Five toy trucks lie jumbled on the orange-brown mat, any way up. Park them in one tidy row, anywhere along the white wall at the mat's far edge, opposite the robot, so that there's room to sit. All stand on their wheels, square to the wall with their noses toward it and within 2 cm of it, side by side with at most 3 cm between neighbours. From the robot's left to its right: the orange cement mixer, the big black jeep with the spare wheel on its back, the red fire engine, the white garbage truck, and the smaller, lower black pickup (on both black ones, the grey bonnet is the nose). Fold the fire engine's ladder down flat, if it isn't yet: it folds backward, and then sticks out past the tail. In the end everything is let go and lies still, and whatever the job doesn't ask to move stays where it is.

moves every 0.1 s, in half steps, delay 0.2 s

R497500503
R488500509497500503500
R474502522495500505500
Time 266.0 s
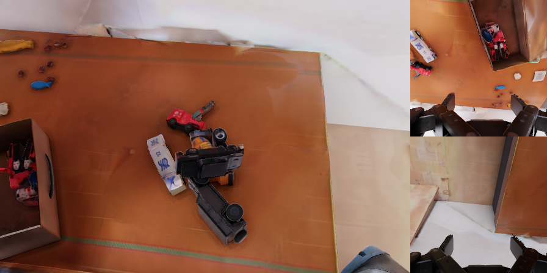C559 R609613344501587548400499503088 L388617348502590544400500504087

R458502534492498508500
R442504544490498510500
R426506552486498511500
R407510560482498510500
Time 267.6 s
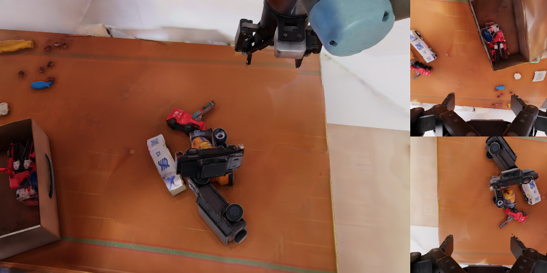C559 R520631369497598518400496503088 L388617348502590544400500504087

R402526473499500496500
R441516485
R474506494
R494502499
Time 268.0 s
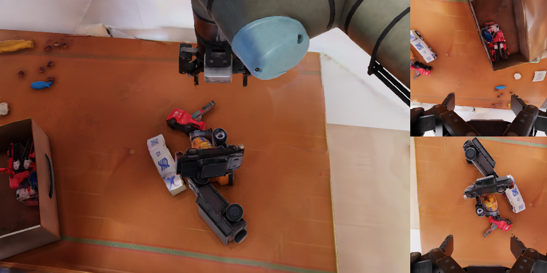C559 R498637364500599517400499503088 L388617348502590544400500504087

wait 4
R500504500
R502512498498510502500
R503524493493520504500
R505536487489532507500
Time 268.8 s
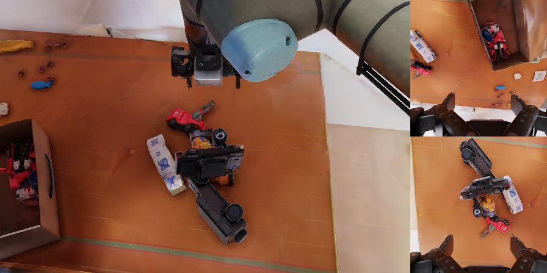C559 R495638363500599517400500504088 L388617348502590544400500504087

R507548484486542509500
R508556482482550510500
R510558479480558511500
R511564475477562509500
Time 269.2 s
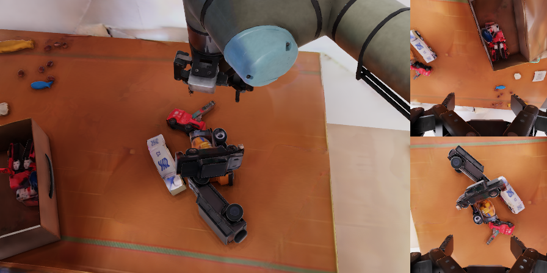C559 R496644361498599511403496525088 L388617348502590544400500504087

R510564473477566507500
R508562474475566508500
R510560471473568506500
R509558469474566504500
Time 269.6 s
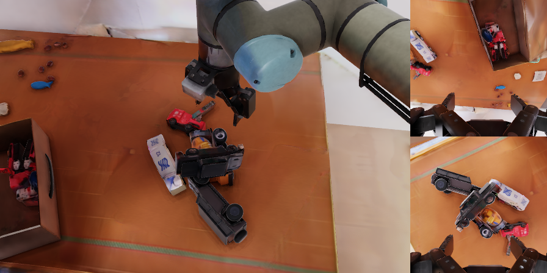C559 R497655357494600498421496561088 L388617348502590544400500504087

R508554472473562500500
R506548472475556499500
R507540476477550499500
R507532478481542498500
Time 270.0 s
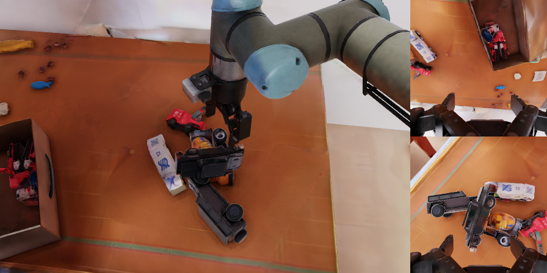C559 R498665352489598486451507587088 L388617348502590544400500504087

R505524485487532499500
R504516489492520500500
R503508495496508499500
hold
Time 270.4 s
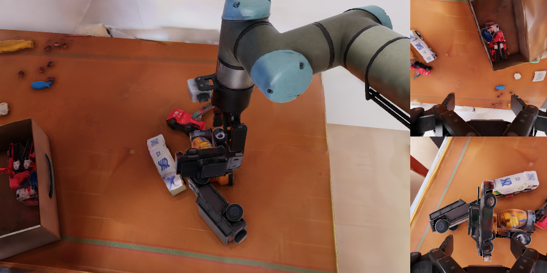C559 R499670348485596478474517595088 L388617348502590544400500504087

hold
hold
hold
R500508498500500500485
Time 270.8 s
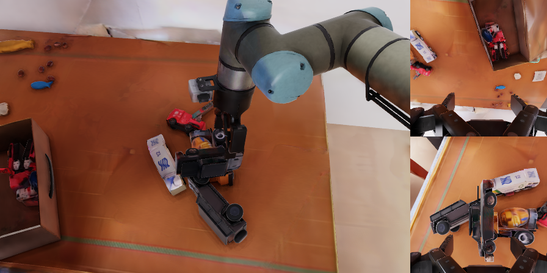C559 R499671348485596478476519595088 L388617348502590544400500504087

R497516497500500500485
R497522495500500500485
R494522493
R496522493
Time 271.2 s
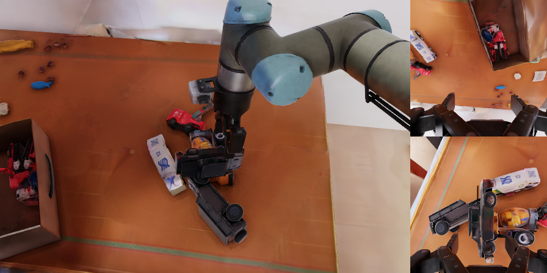C559 R499672348485596478476518595074 L388617348502590544400500504087

R494524493
R496522493
R497520495
R497518495
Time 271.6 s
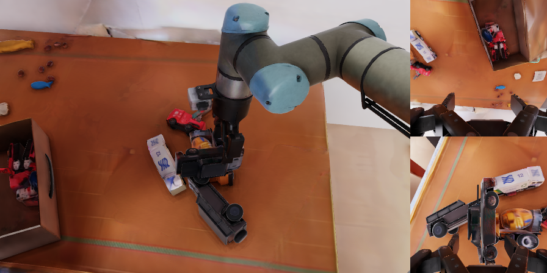C559 R498676347485596478476518595073 L388617348502590544400500504087

R497516495
R497516495
R499514496
R499514496
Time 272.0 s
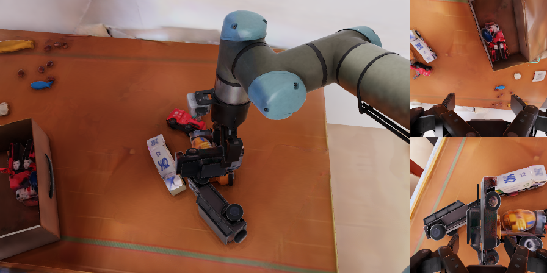C559 R498679346485596478476518595073 L388617348502590544400500504087

R499512496
R497512497
R497510497
R499508496
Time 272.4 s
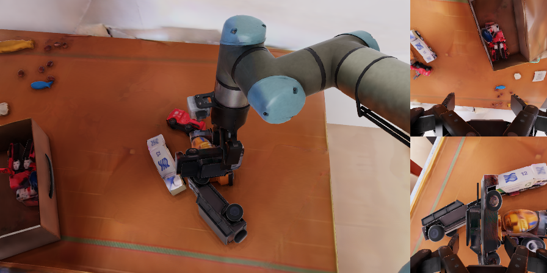C559 R498681346485596478476518595073 L388617348502590544400500504087

R499508496
R499508496
R499508496
R499506496
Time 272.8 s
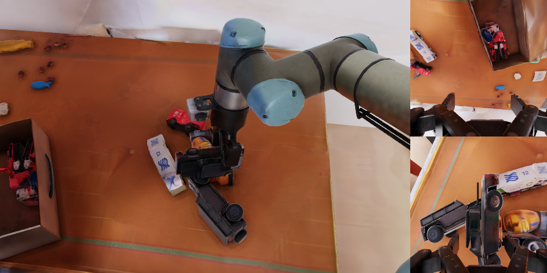C559 R497682346485596478476518595073 L388617348502590544400500504087

R500506498
R498508498
R499508496
R499508496
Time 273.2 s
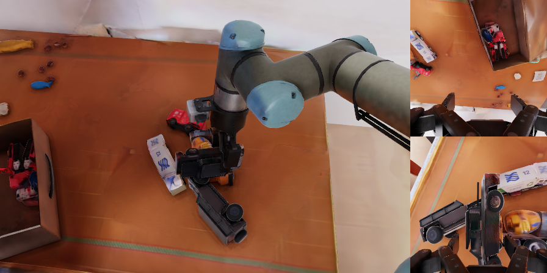C559 R497683345485596478476518595073 L388617348502590544400500504087

R499506496
R498506498
R499508496
R499508496
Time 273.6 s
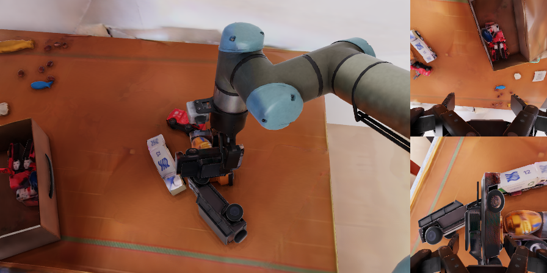C559 R497684345485596478476518595073 L388617348502590544400500504087

R500504498
hold
hold
hold
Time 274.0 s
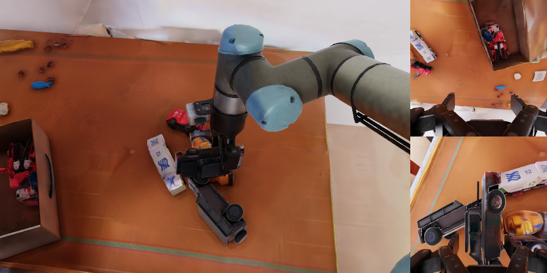C559 R497685345485596478476518595073 L388617348502590544400500504087

hold
R500500498498500500460
R500500500498500500460
R500500500500500500460
R500500502500500500460
R502500500500500500460
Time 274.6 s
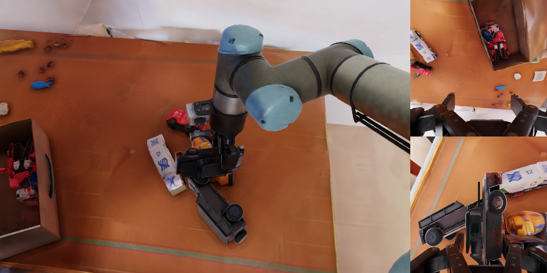C559 R497685344485596477476519595054 L388617348502590544400500504087

R502500498500500500460
R500500500500500500460
hold
hold
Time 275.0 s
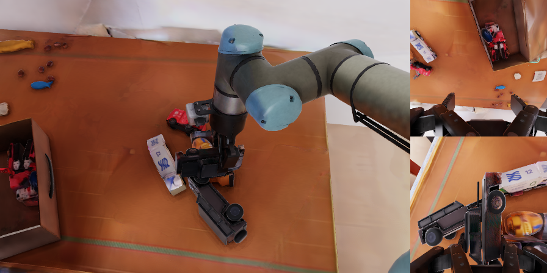C559 R497685345485596477476519595050 L388617348502590544400500504087

hold
hold
R502456502
R504414501
R527392500488506501490
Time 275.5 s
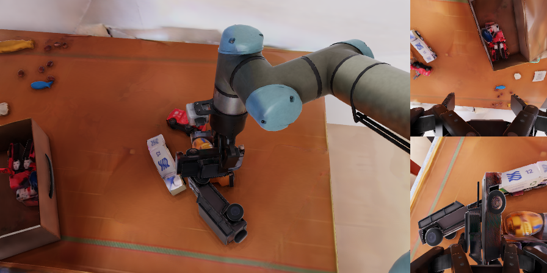C559 R497684344485596477476519595050 L388617348502590544400500504087

R547406498475512499490
R563422498465516500490
R565428498465516500490
R569436497463518500490
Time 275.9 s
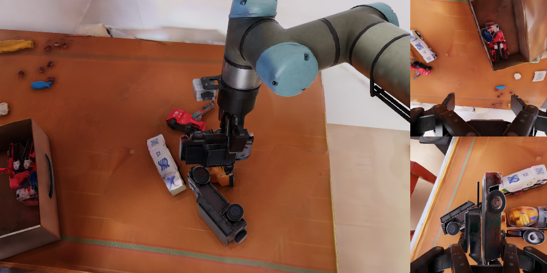C559 R502668344484593468481529594050 L388617348502590544400500504087

R569436497463518498490
R567436497463518498490
R567434499465516498490
R543460501477510499490
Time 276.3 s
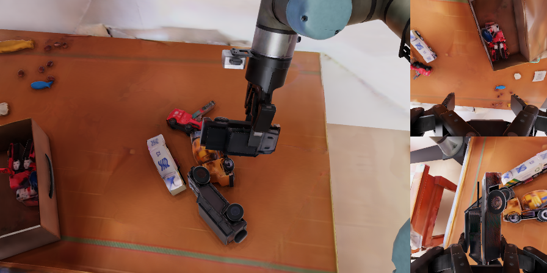C559 R515655343480584449491550586050 L388617348502590544400500504087

R518484500492504500490
hold
hold
hold
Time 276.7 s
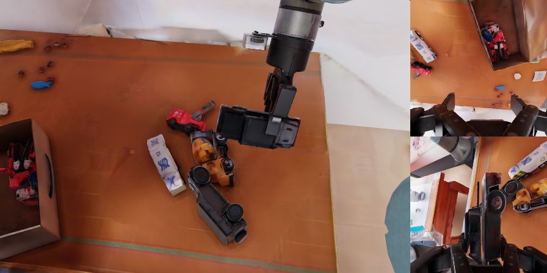C559 R522649343477577440497561579050 L388617348502590544400500504087

hold
L507502505500504502500
L525508519502514508500
L554516539505530515500
L587526556509544523500
L619532565512558528500
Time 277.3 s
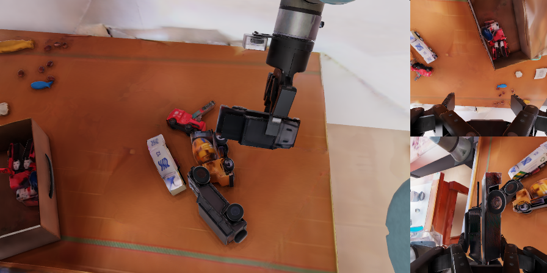C559 R522649343477577440497561579050 L391617350502589545400497509087

L650538567516568533500
L678542560519578537500
L702546543521582540500
L720546520526586541500
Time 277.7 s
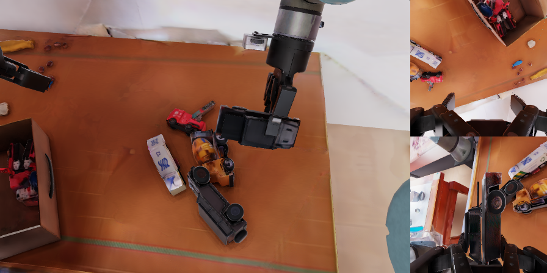C559 R522649343477577440497561579050 L413623362504586551413478544087

L731546495530586540500
L729544469532584540500
L721544444533580538500
L704540423532574534500
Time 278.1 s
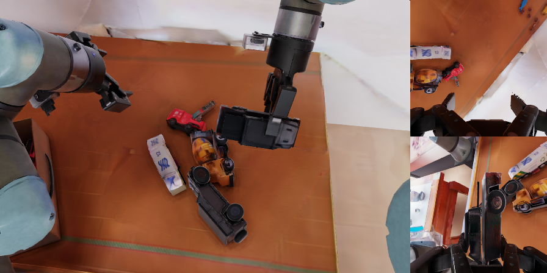C559 R522649343477577440497561579050 L453631365514578561456450574087

L681536412531568530500
L654528410528558524500
L621524417525548521500
L587518431520536514500
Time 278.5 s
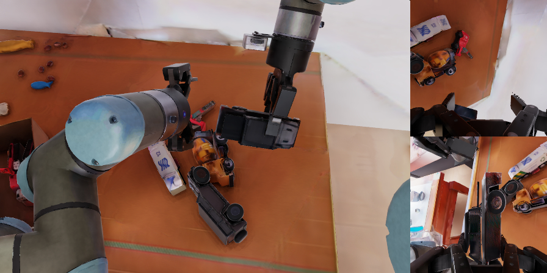C559 R522649343477577440497561579050 L490638351528569566504430572087

L552512456512522510500
L522504481505510503500
L505502497
hold
